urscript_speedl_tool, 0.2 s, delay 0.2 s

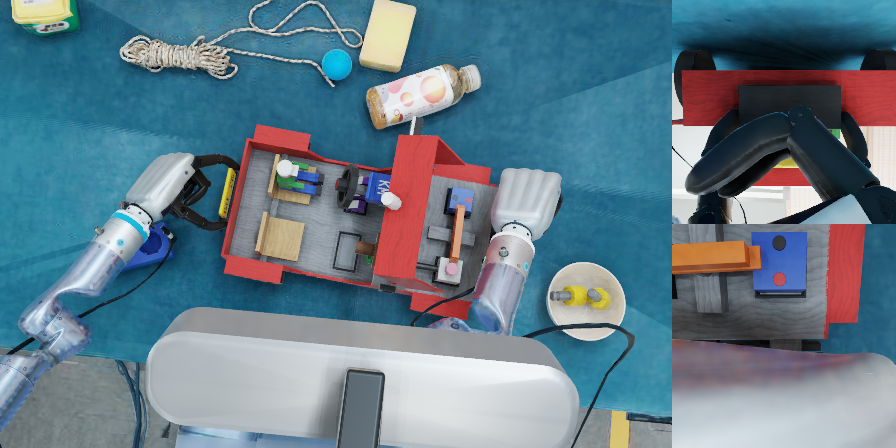R 266 1019 194, -15 99 2, 20 1 98, 39, tips -33 97 115, -52 126 135, -53 87 95, -55 85 65, -70 83 53. L -165 1037 217, 92 34 -19, 20 0 98, 80, tips 28 85 133, 44 150 141, 38 76 82, 48 74 63, 62 70 51. Camera 1112, 0 99 17, 100 0 0

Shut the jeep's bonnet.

speedl(in_tool([0.131, -0.022, -0.187, -0.12, -0.15, 0.04]), a=5) # right
rq_move(163) # right
set_thumb([0.000, 0.000, 0.000]) # right
set_index([0.000, 0.000, 0.000]) # right
set_middle([0.000, 0.000, 0.000]) # right
set_ring([0.000, 0.000, 0.000]) # right
set_little([0.000, 0.000, 0.000]) # right
speedl(in_tool([0.000, 0.000, 0.000, 0.00, 0.00, 0.00]), a=5) # left
rq_move(162) # left
set_thumb([0.000, 0.000, 0.000]) # left
set_index([0.000, 0.000, 0.000]) # left
set_middle([0.000, 0.000, 0.000]) # left
set_ring([0.000, 0.000, 0.000]) # left
set_little([0.000, 0.000, 0.000]) # left
